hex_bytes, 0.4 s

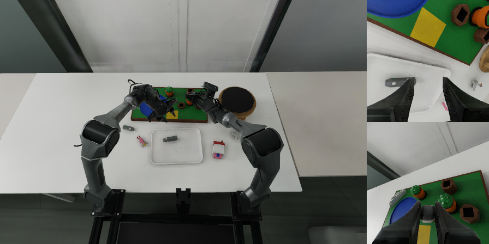R 55 737 603, -38 45 81, 83 55 9, 20. L -67 791 509, 41 91 5, 82 -39 43, 43. Camera 907, 0 86 52, 100 0 0

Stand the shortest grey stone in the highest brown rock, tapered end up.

86481C8D375B791743EED83568F846982830B4C8F0
